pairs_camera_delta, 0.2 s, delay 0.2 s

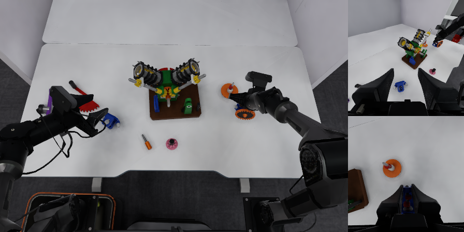R 275 -55 867, 3 -4 100, 97 23 -2, 20. L -228 -33 675, 58 -40 71, 74 63 -25, 59. Camera 849, 2 -39 -92

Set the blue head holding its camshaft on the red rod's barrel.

R: position x=-27 y=-73 z=-83 rotation rx=+4.6 ry=-12.3 rz=+12.7 grip=-20 | L: position x=+0 y=+0 z=+0 rotation rx=+0.1 ry=+0.0 rz=+0.0 grip=+1
